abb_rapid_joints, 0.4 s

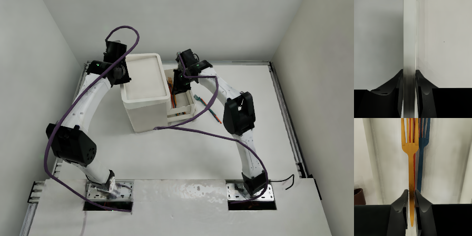R joints 31 132 123 -47 -14 27, 450 26 128, 33 46 -82, 21 -88 -42, 6. L joints -14 94 96 -50 -21 -20, 415 254 262, 69 18 -70, 25 -97 0, 15. Camera -175 12 950, 50 0 -87, 1 -100 0
T_ROB_R: MoveAbsJ [30.9,132.3,123.1,-47.3,-13.8,26.7], vmax, fine, tool0;
T_ROB_R: g_MoveTo 6.3;
T_ROB_L: MoveAbsJ [-14.0,93.7,96.0,-50.2,-20.5,-20.3], vmax, fine, tool0;
T_ROB_L: g_MoveTo 15.4;

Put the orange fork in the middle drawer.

T_ROB_R: MoveAbsJ [31.5,131.4,118.3,-41.0,-13.2,27.9], vmax, fine, tool0;
T_ROB_R: g_MoveTo 0.0;
T_ROB_L: MoveAbsJ [-13.9,94.7,96.6,-51.2,-20.1,-20.7], vmax, fine, tool0;
T_ROB_L: g_MoveTo 0.0;
